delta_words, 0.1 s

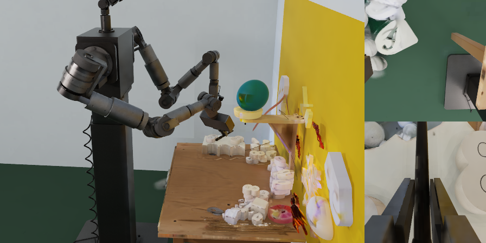R 212 801 2019, 39 78 50, 79 0 -62, 10. L 170 755 2242, 1 100 -4, -12 -4 -99, 80. Camera 896, 0 34 94, 100 0 0

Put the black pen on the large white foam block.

R left 1 down 19 away 2 tipaway 0 close 6 L right 0 tipaway 0
